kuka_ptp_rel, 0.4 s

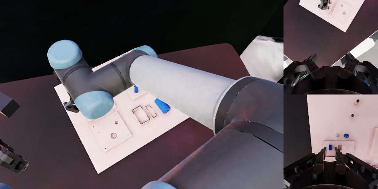R joints -158 -63 99 -127 -90 3, 516 102 62, 0 1 -100, 32 -95 -1, 26. L joints -204 -116 117 -89 -91 19, 328 248 289, -3 0 -100, -68 -74 2, 85. Camera 154 2 753, 47 -11 -88, -23 -97 0

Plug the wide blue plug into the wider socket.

R: PTP_REL {A1 -11.38, A2 4.35, A3 -7.72, A4 3.53, A5 -0.23, A6 -13.36}
R: GRIP(26.2)
